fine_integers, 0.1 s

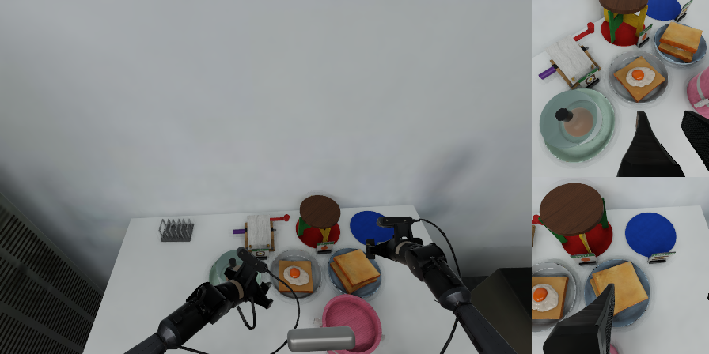R 320 -294 228, 62 -6 -78, -6 -100 2, 99. L 241 74 216, 51 -47 -73, -67 -74 0, 40. Camera -101 59 959, 70 -2 -71, -5 -100 -2
31971,-29403,22809,29250,-789,10193,9858,24085,7353,21559,25103,-9680,9985,4033

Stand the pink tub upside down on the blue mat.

29441,-32367,24669,28985,-1172,10745,9968,23747,2770,21032,23933,-11077,9909,3379
